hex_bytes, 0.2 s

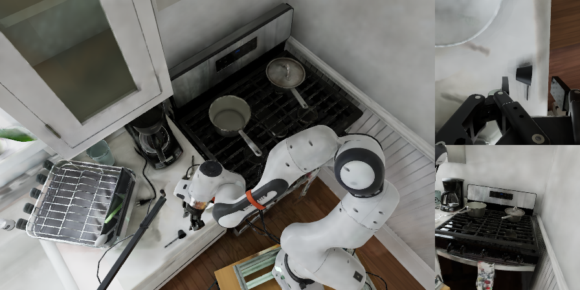R -108 1113 215, -27 92 -29, 46 -14 -88, 53. Camera 1198, 0 90 44, 100 0 0

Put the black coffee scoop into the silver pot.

7978618657EC7F57A3687
